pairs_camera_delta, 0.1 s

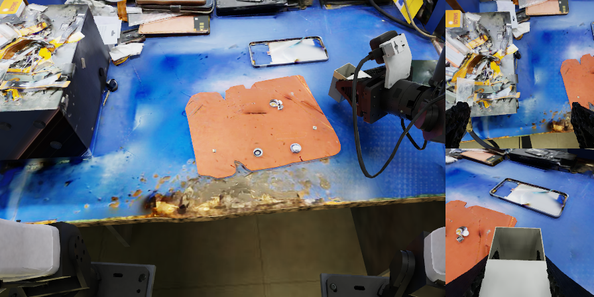R 232 -121 632, -52 -39 76, 83 -45 33, 37. L -248 -190 398, 7 4 100, 100 2 -7, 94. Camera 545, -3 -53 -85

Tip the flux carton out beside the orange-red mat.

R: position x=-1 y=-9 z=+5 rotation rx=+7.7 ry=-2.1 rz=-1.9 grip=-2 | L: position x=+0 y=+0 z=+0
